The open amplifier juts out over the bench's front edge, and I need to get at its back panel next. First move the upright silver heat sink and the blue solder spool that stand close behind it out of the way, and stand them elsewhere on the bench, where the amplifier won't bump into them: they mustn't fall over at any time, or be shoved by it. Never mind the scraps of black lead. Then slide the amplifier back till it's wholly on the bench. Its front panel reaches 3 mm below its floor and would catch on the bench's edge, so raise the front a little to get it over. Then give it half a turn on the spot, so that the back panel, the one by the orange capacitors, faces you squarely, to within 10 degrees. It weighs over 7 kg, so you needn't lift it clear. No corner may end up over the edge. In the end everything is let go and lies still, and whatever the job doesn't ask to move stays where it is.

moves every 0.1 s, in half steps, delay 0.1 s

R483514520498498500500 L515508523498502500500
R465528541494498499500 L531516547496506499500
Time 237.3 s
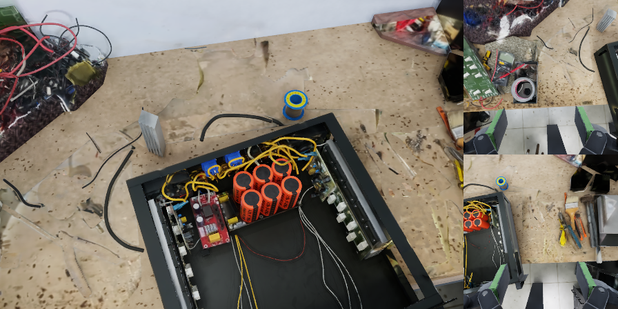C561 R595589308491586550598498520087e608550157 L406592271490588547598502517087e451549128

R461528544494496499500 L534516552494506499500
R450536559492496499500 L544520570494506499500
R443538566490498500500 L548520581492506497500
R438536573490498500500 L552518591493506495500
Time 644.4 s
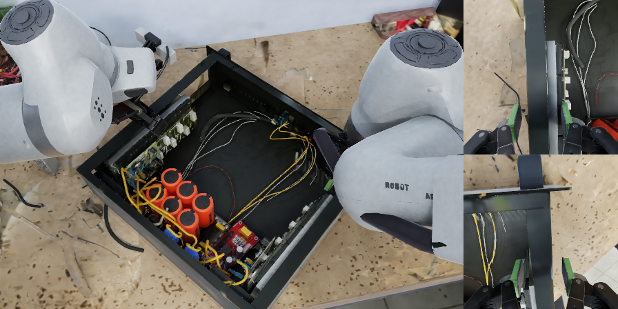C561 R547665324500600498576499435054e588527242 L462665362522594524577498437053e433548244

R502502498504496501500 L502496502
L500496502
L500496500
L500496500
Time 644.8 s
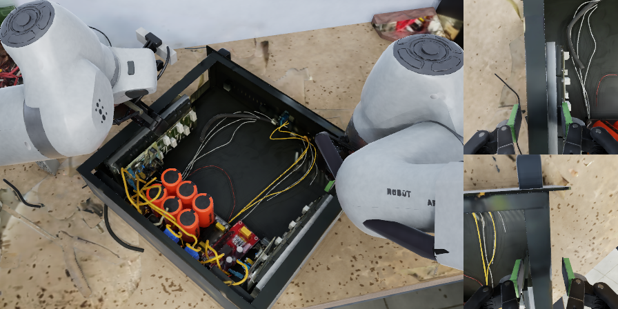C561 R548665324500600500576500435054e588527241 L462665362522594525577499437053e433548244

L500496500
L500496500
L500496498
L500496498
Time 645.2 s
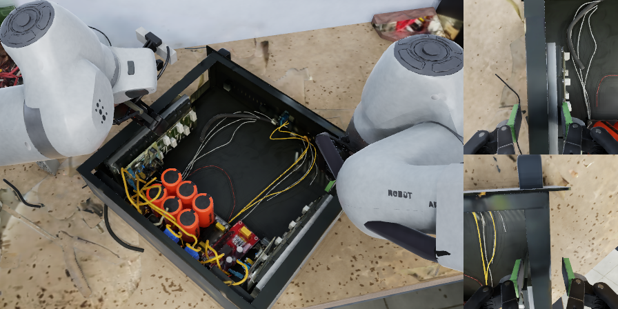C561 R548665324500600500577500436053e588527241 L462665362522594526578499437053e433547244

L498496498
hold
hold
hold
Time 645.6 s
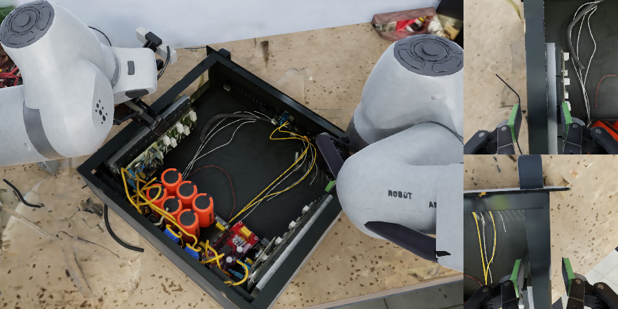C561 R548665324500600500577500436053e588527241 L462664362522594526578499437053e433547244

hold
hold
hold
R500500500500500500460 L500502500500500500460
R500500500500500500460 L500502500500500500460
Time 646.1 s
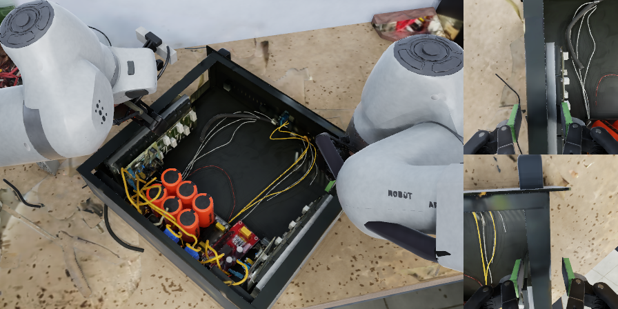C561 R548665324500600500577500436053e588527241 L462664362522594526577499437053e433547244

R500500500500500500460 L500502500500500500460
R500500500500500500465 L498502502502500500463
R503500496498500500475 L498502502502500500463
R503500496498500500475 L498502502502500500463
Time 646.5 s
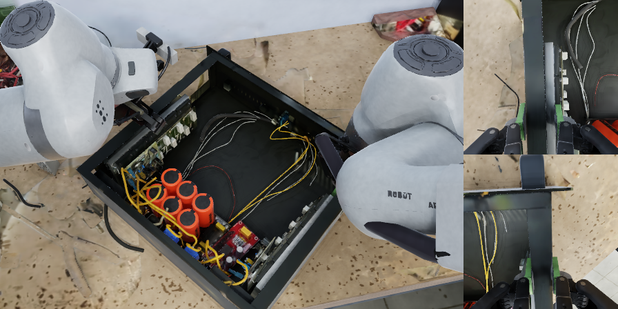C561 R547665324500600501577501436025e588527241 L462664362522594526577499437036e433547244

R503500496498500500475 L498502502
R503500496 L498502502
R503500496 L498502502
R503500496 L498502502
R503500496 L498502502
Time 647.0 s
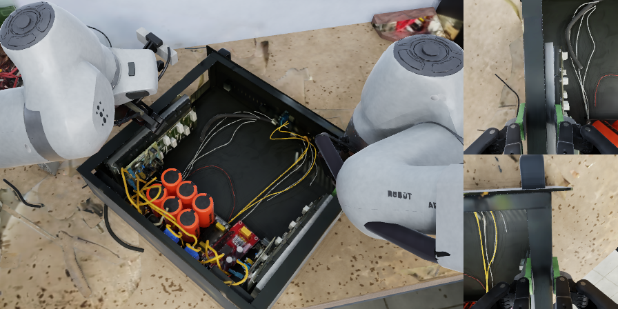C561 R547665324500600501577501436025e588527241 L462664362522594527577500437037e433547244

R503500496 L498502502
R503500496
R503500496
hold
R503500496
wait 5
R503500496
hold
hold
R500494500 L498494502
R499488504 L500486502500502502490
R497480506 L499478504
R497474508 L501472506
R498468510500498500490 L499464508501502504490
R498462514 L499458508
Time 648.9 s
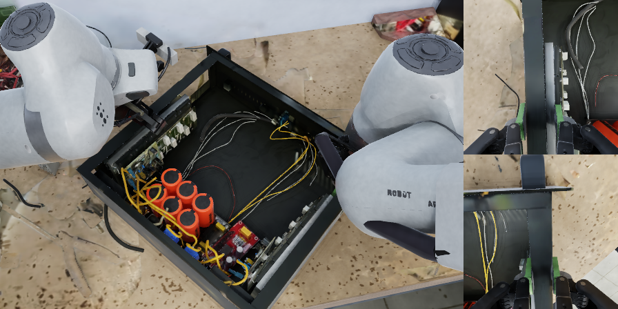C561 R547665324500600500577500437025e588527241 L462664362522594527577500437037e433547243

R499456518502500502490 L497452508
R499450520 L497444508
R500444524 L494438509
R502438529 L494432509
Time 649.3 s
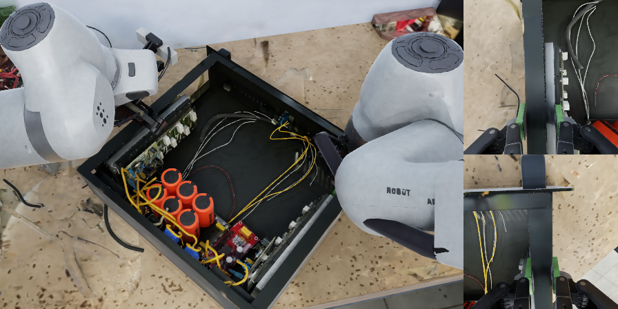C561 R547665324500600499578499437025e588527241 L462664362522594527577500437037e433547243

R501432531505502505490 L494424509
R503426535505502505490 L492418509503500505490
R504426537507502505490 L491418509
R506426539507502505490 L491418507
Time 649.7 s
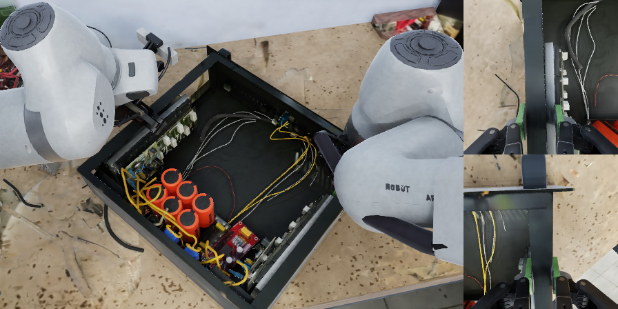C561 R547665324500600498578498437025e588527242 L462664361522594527577500437037e433547243

R508428542507502505490 L489418504
R509428544509502506490 L487418504
R511428546509502506490 L488418502
R513428549509504506490 L486420500
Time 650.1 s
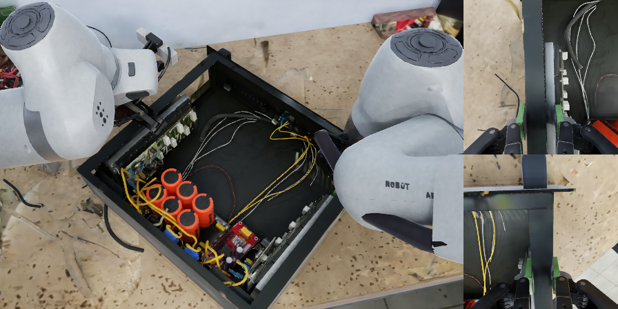C561 R547665324500600497578498438025e588527242 L462664361522594527577500437037e433547243

R513428549509504506490 L486420498
R514428551509504506490 L486420498
R516428553509504506490 L485420496
R516428555509504506490 L485420494
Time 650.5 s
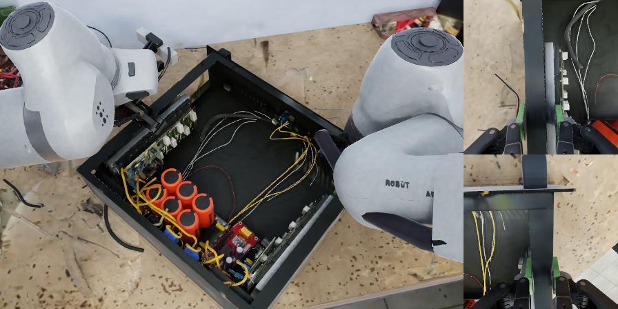C561 R547665324500600497578498438025e588527242 L462664361522594527577500437037e433547243

R517428557509504506490 L485420492
R517428557512504504490 L485420490
R519430560512502504490 L483420489
R519430562512502504490 L484420487
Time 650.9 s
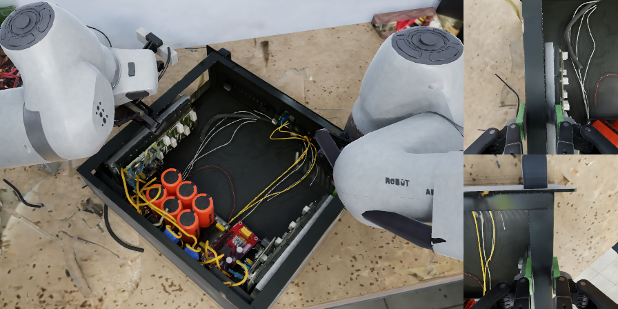C561 R547664324500600497578498438025e588527242 L462664361522594527577500437037e433547243

R520430564512500504490 L484420485501498504490
R520430566512500504490 L484420483501496504490
R522430568512500504490 L482420483501496504490
R522430568512498504490 L483420481501494504490
R523430571511498506490 L483420479501494504490
R523430573511498506490 L483420479501492504490
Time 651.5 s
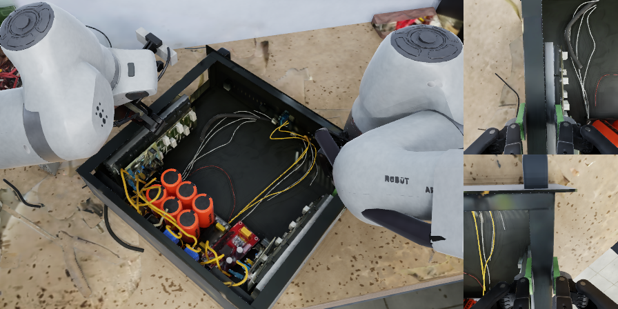C561 R547664324500600496579498439025e588527242 L462664361522594527578500437037e433546243

R525432573514498504490 L483420479501492504490
R525432573514498504490 L485420479501492504490
R525432573514498504490 L485420479501492504490
R525432575514498504490 L485422479501490504490
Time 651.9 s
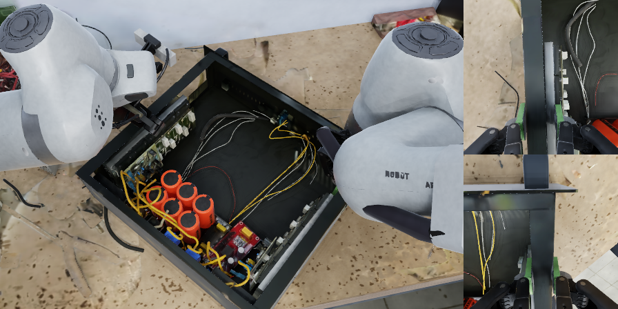C561 R548664325500600496580498440025e588527242 L462664360521594527578500438037e434546242

R525432575514498504490 L487422480502490502490
R525432575514498504490 L487422480502490502490
R526432575514500504490 L487422480502490502490
R526432575514500504490 L489422480502490502490
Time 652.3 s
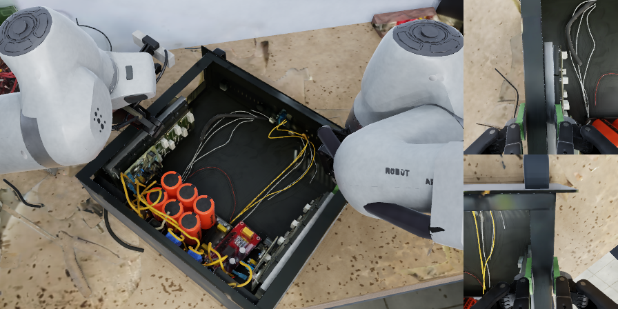C561 R548664325499600496582498442025e588527243 L461664359521594527579500439037e434545242

R526432575514500504490 L489422480502490502490
R526432575514498504490 L489422478502490502490
R526434577514498504490 L489422478502490502490
R526434577514498504490 L491422478502490502490
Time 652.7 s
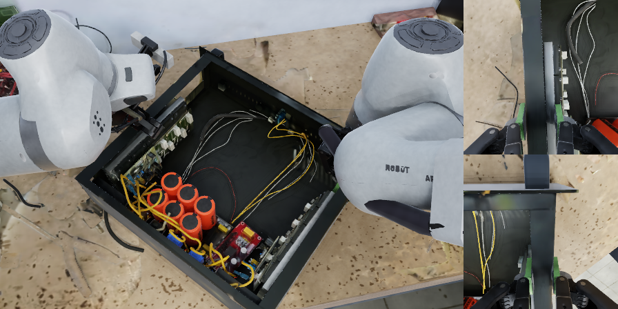C561 R548664326499600496583498444025e588527243 L461664359520594528580500440037e434545241

R526434577514500504490 L491422478502490502490
R526432577514500504490 L491422478502490502490
R528432577514500504490 L493422479502488502490
R528432577514500504490 L493422479502488502490
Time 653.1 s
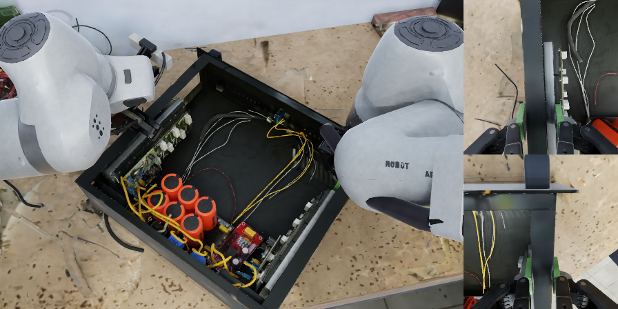C561 R548664327499600496584498445025e588527244 L460664358520594528581500441037e434544241

R528432577514500504490 L493422479502488502490
R528432577514500504490 L493422479502488502490
R526432577514500504490 L495422479502490502490
R526432577514500504490 L495422479502490502490
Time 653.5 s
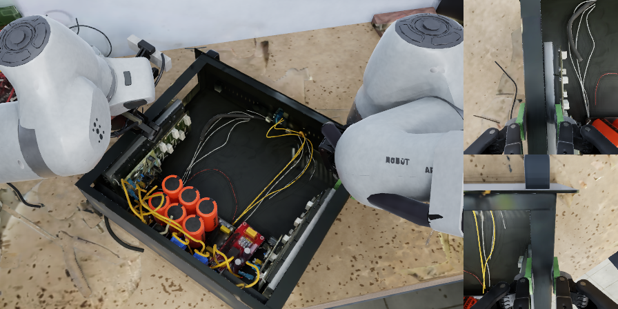C561 R548664328499600495585498447025e588528244 L460664357519594528582500443037e434543240

R526432577514500504490 L495422479502490502490
R526432577514500504490 L495422479502488502490
R528432579514500504490 L495422479502488502490
R528432579514500502490 L497422479502488502490
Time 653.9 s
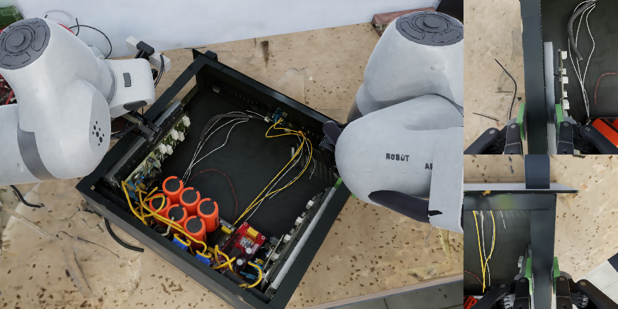C561 R549664328499600495586498449025e588528245 L460664356519594528583500444037e434543239

R528432579514500502490 L497422479502488502490
R526432579514500502490 L497422479502490502490
R526432579514500502490 L497422479502490502490
R528432579514500502490 L497422479502490502490
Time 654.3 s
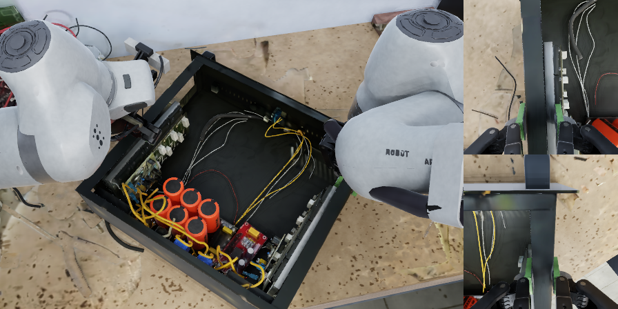C561 R549664329499600495587498450025e588528245 L460664355518594529584500446037e435542239

R528432579514500502490 L499422480502488502490
R528432579514500502490 L499422480502488502490
R528432579516500503490 L500422478502488502490
R528432581516500503490 L500422478502488502490
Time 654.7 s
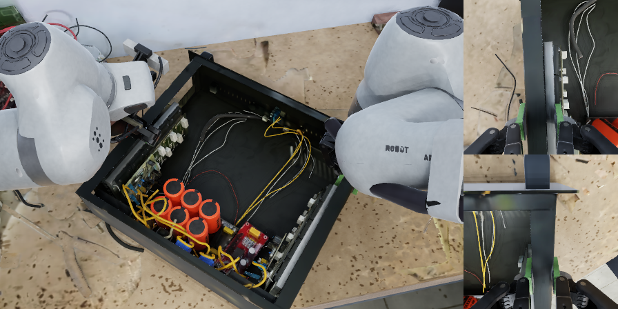C561 R549664330499600495587498451025e588528246 L459664354518594529585500447036e435542238

R528432581516500503490 L500422478502488502490
R528432581516500503490 L501422478502488502490
R525444569514500502490 L503436482502490502490
R523456558514500500490 L504450486502492502490
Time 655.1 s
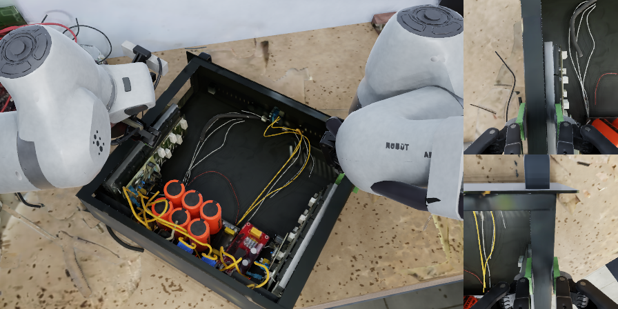C561 R549664330499600495588499453025e588528246 L459664353517594529586500449036e435541238

R523456558514502500490 L504448488502492502490
R520466550514502500490 L506460491502492500490
R520472542512502498490 L506468491500492500490
R518478537512502498490 L505474493500492500490
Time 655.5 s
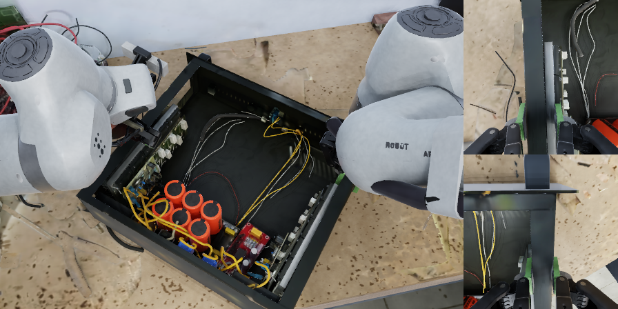C561 R549665331499600495588499453025e588529247 L459664353517594530586501449036e436541238

R518478537512502498490 L505474493500492500490
R517484533512502498490 L507480493500494500490
R518488529512502498490 L507484493500494500490
R516492525512502498490 L507490495500494500490
R515498523512502498490 L509494495500494500490
R515502519513502496490 L509500495498494500490
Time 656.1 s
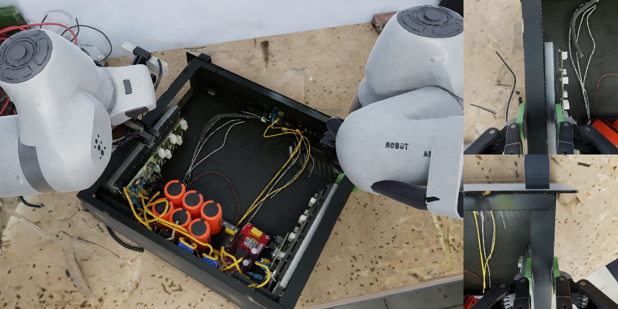C561 R549665331499600495588499453025e588529247 L459664353517594530586501449037e436541237

R516504517511502496490 L509502495498494500490
R516504517511502496490 L509502495498494500490
R514504516511502498490 L509502495498494500490
R514504516511502498490 L509502495498494500490
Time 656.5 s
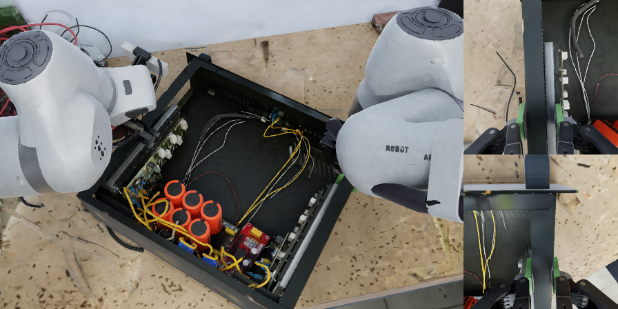C561 R550665331499600495588499453025e588528246 L459664353517594531586501450037e436541237

R514504516511502498490 L509502495498494500490
R514504516509502497490 L509502495498494500490
R514504516509502497490 L509502495498494500490
R514504516506502499490 L509502495498494500490
R514504516506502499490 L509502495
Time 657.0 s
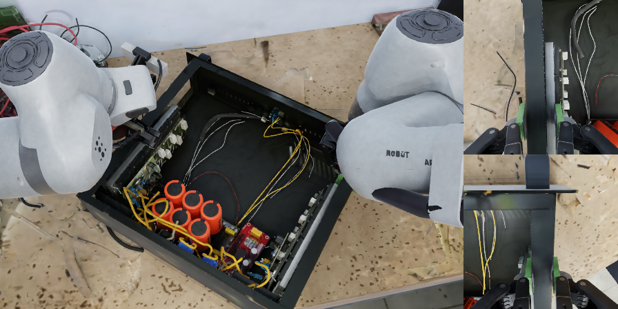C561 R550665331499600497588499453025e588528246 L459664354516594531587501451037e436541237

R514504516506502499490 L509502495
R514504516506502499490 L509502495
R514504516506502499490 L509502495
R514504516506502499490 L509500495
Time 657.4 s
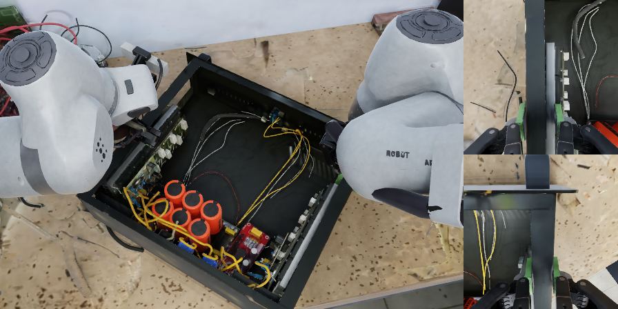C561 R550665331499600497588499453025e588528246 L459664354516594531588501452037e436541237

R514504516506502499490 L509500495
R507496509506504499490 L504494499498504500490
R500488502506508499490 L500486502498506500490
R499482504506508499490 L499480504498506500490
R499476506506508499490 L501474506498506500490
R498472510506508499490 L499468506498506500490
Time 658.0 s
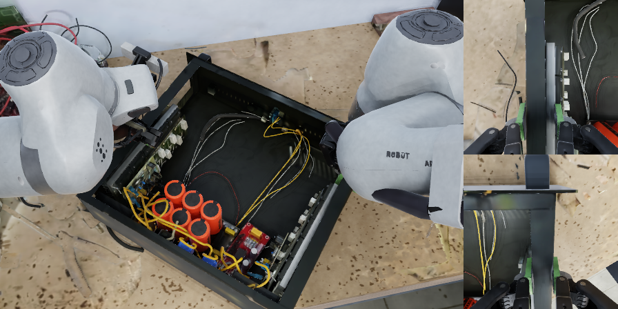C561 R550665331499600497588499453025e588528246 L459664354515594531588501452037e436541237

R500466514508508501490 L499462506498506502490
R499460516508508501490 L499456506
R501454520508508501490 L499448508
R500448524508508501490 L497442508
R502442529508508501490 L497436508
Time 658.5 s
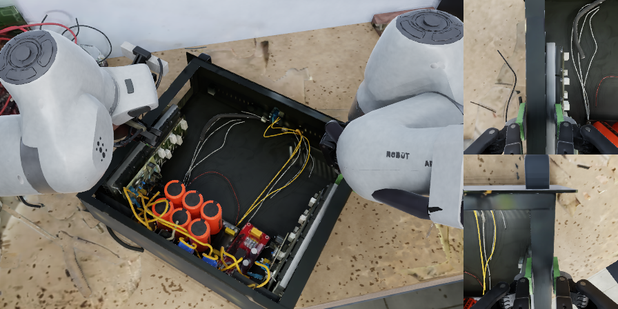C561 R550665331499600497588499453025e588528246 L459664354515594530588501452037e436541237

R501436531508508501490 L497430508502506502490
R503430535508508503490 L496424510502506502490
R502430537508508503490 L495424507502506502490
R504430539508508503490 L495424505502506502490
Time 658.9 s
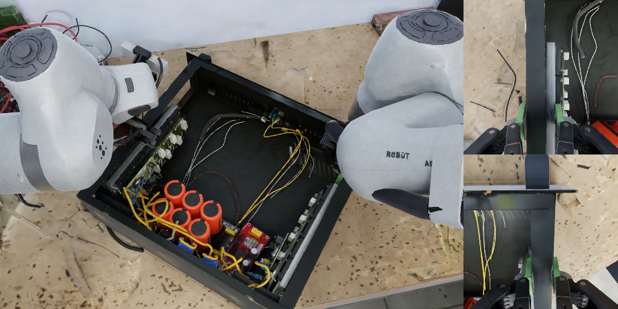C561 R550665331500600497588499453025e588528246 L459664353515594530588501452037e436541237

R506430541510508504490 L493424505504506503490
R505430543510508504490 L491424503504506503490
R507430546510508504490 L492424501504506503490
R509430548510508504490 L490424498504506503490
R508430550510508504490 L490424498504506503490
R510430550510508504490 L490424496504506503490
R510430552510508504490 L491424494504506503490
R510430554510508504490 L491424494504506503490
R511430556510508504490 L489424492504506503490
R511430558510508504490 L489424490504506503490
R511430560510508504490 L490424488504506503490
R512430563510508504490 L490424488504506503490
R512430565510506504490 L490424486504506503490
R514430567510506504490 L490424484
R513430569510506504490 L489424482504504501490
R513430571510504504490 L489424482
R513430573510504504490 L489424480504502501490
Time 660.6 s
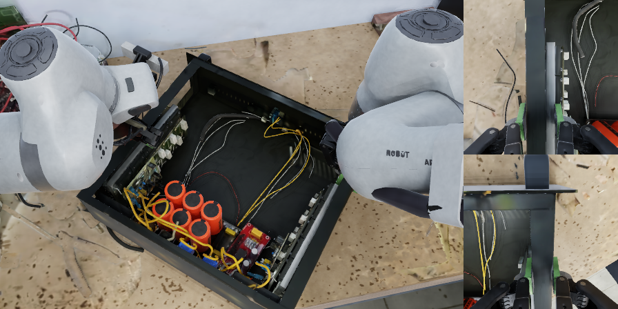C561 R550665331500600496588499453025e588528246 L459664353515594529588501452037e436541237

R512432575512502504490 L489424480
R512432577512502504490 L489424480504500503490
R512432577512500504490 L489424480
R512432579512500504490 L489424482
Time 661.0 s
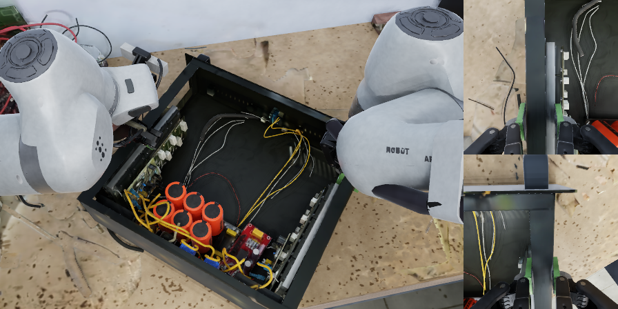C561 R550665331500600496589498454025e588528246 L459664352515594529589500454037e436541237

R512432579512500504490 L489426482504500503490
R511432581512500504490 L488426484
R511432581512500504490 L488426484506500503490
R511432583514500504490 L488426484
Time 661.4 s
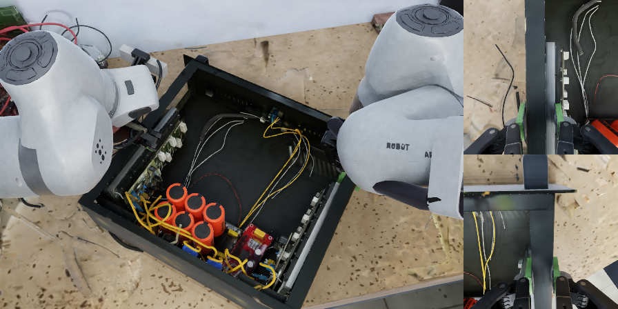C561 R550664331500600495589498455025e588529247 L459664351515595529589500455037e436540236

R511432583514500504490 L488426484506500503490
R509432582514500504490 L488426484
R509432584514500504490 L490426486506500503490
R509432584514498504490 L490426486506500503490
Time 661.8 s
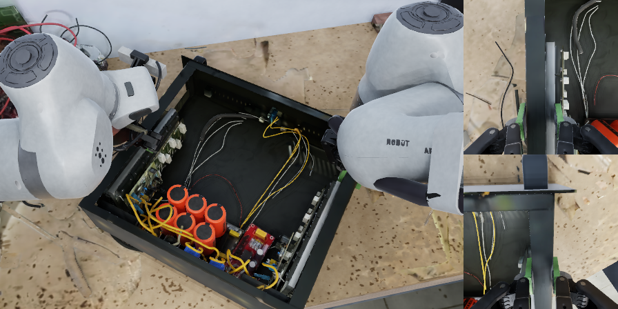C561 R551664332500600495590498456025e588529248 L459664350515595529590500457037e437540236

R509432584514498504490 L490426486506500503490
R509432584514498504490 L490426486506500503490
R508432586514498504490 L490426486506500503490
R508432586514498504490 L490426486506500503490
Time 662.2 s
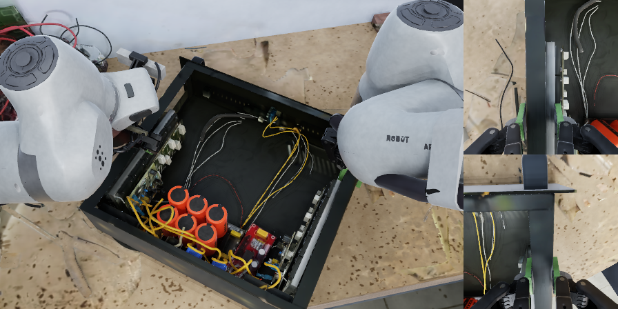C561 R551664333500600495591498458025e588529248 L459664349514595529591499458037e437539235

R508432586514498504490 L492426487506500503490
R508432586514498504490 L492426487506500503490
R508432586514498504490 L492426489506500503490
R508432586514498504490 L492426489506500503490
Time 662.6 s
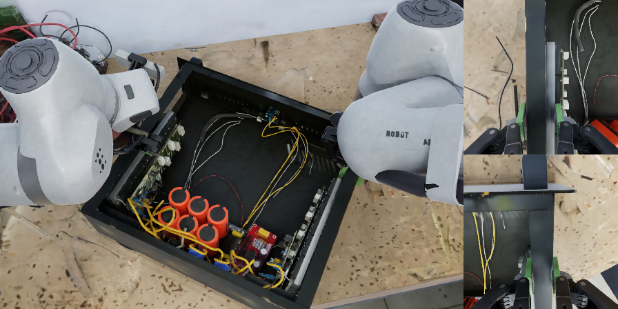C561 R551664334500600494591498459025e588529249 L459664349513595529592499460037e437539234

R508432586514498504490 L492426489508500503490
R508432586514498504490 L492426489508500503490
R508432586515498504490 L494426489508500503490
R508432586515498504490 L494426489508502503490
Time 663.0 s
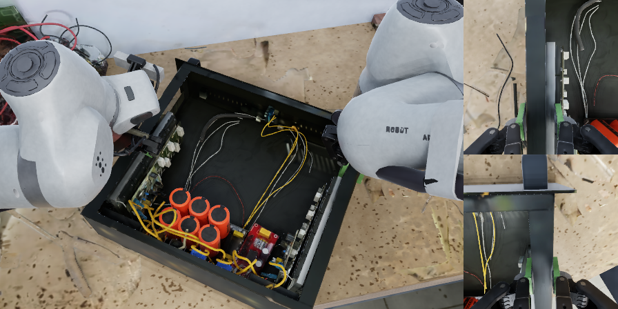C561 R551664335500600494592498461025e588530249 L459664348513595529593499462037e438538234

R508432588515498504490 L494426489508502503490
R508432588515498504490 L494426489508502503490
R508432588515498504490 L494426489506502503490
R508432590515498504490 L494426489506500503490
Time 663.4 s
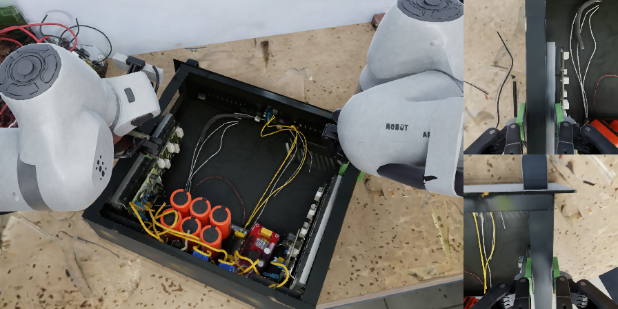C561 R551664335500600494593498463025e588530250 L459664347512595530593499464037e438538233

R508432590514498502490 L496426489506500503490
R508432590514498502490 L496426489508500503490
R506432590516498503490 L496426489508500503490
R506432590516498503490 L496426489508502503490
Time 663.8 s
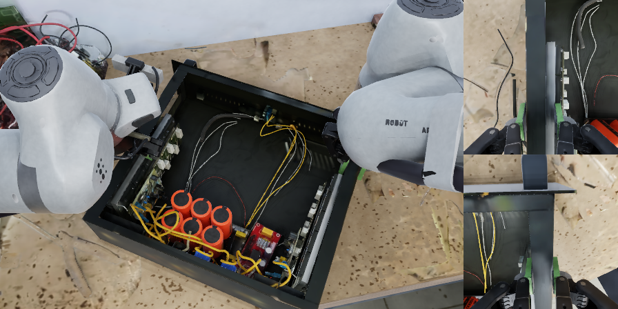C561 R551664336500600494593498464025e588530251 L459664346511595530594499466037e438538233

R508432590516498503490 L496426489508502503490
R508432590516498503490 L497426491508502503490
R508432592516498503490 L498426489506502503490
R506444578516498503490 L497438493506502501490
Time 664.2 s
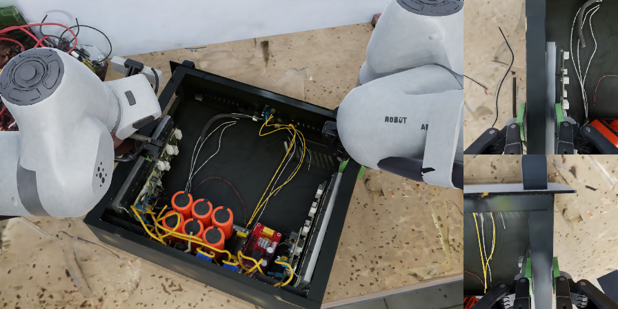C561 R551664337500600493594498465025e588530251 L459664345511595530594500467037e438537232

R506456566516498503490 L498452498506504501490
R506456566516498503490 L498452498506504501490
R505464558514498500490 L498462502506504501490
R504472549514498500490 L498470502506504501490
R503478543514498500490 L499476504506504501490
R503478543514498500490 L499476504506504501490
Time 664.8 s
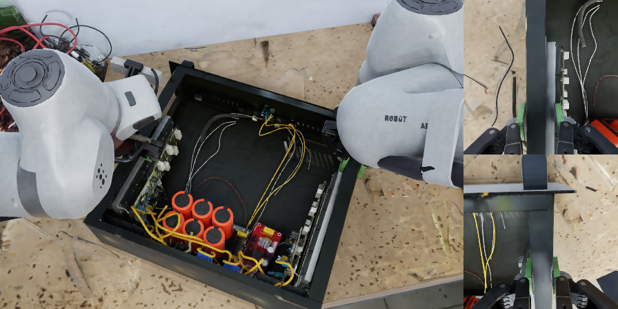C561 R551664337500600493594498466025e588530251 L459664345511595530595500467037e439537232

R504484539514498500490 L499480504506504501490
R503488535514498500490 L499486506504504501490
R503492531514500500490 L499490506
R502496527512500498490 L499494508
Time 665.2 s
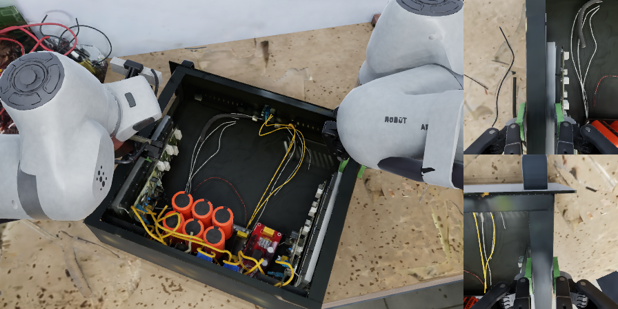C561 R551664337500600494594498466025e588530251 L459664345511595531595500467037e439537232

R503500521512500498490 L499500508
R501502520510500500490 L499500508
R501502520510500500490 L499500508
R501502520508500499490 L499500508
